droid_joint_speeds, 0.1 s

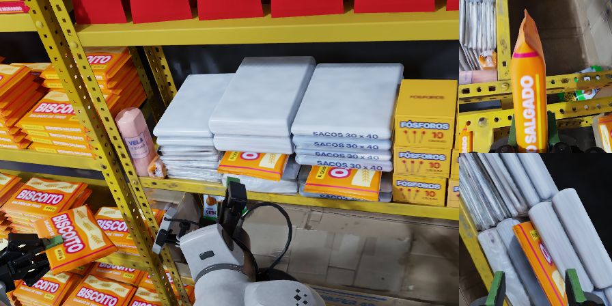R joints -16 -71 64 -157 -17 191 15, 360 99 416, 96 27 -10, 21 -44 87, 57. L joints 22 -6 48 -143 -60 82 -129, 331 513 267, 68 -72 -15, -14 8 -99, 25. Camera -251 -203 1042, 72 33 -62, 25 -95 -20

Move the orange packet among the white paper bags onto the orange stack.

[-0.14, 0.13, -0.09, -0.08, 0.12, 0.12, 0.11, 0.38, 0.07, -0.09, 0.00, -0.24, -0.35, 0.58, 0.06, 1.00]
